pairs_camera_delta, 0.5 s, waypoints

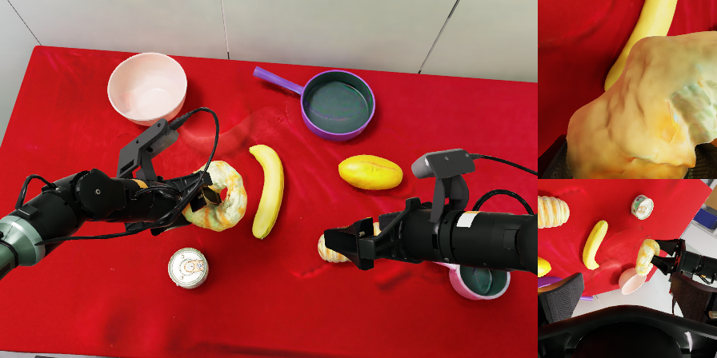R 118 64 593, -64 3 76, -76 12 -64, 100. L -110 46 739, 55 15 82, 77 -47 -43, 60. Camera 863, 0 -36 -93

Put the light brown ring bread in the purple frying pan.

R: position x=-56 y=-38 z=+47 rotation rx=-7.9 ry=-10.6 rz=+0.9 grip=-15 | L: position x=+40 y=+5 z=-13 rotation rx=+5.1 ry=+5.1 rz=+3.5 grip=-4
